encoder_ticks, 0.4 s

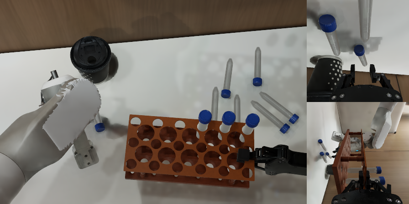R joints 35 65 -48 -90 -34 -57 -14, 437 -141 222, 24 97 0, -1 0 100, 4. L joints -96 14 128 -53 18 -19 -46, 663 186 53, 49 15 -86, -29 96 0, 30. Camera 208 35 970, 42 -4 -91, -10 -100 0
2448,2784,1506,1022,1663,1399,1885,4,958,2204,3506,1441,2257,1827,1519,30

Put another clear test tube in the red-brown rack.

2448,2784,1506,1022,1663,1399,1885,0,991,2190,3517,1486,2280,1811,1561,31
